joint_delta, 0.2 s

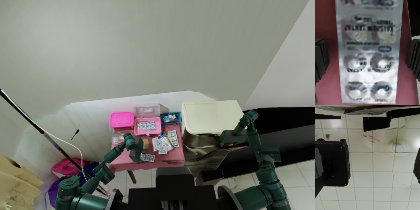R joints -64 49 101 -119 56 142 34, 377 -444 143, 2 0 -100, 1 -100 0, 80. L joints 45 87 -51 -88 -42 109 36, 370 168 15, -4 -21 -98, -98 19 0, 70. Camera -126 46 1221, 63 -1 -77, -4 -100 -2

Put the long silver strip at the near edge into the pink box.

L501500500498501499501498
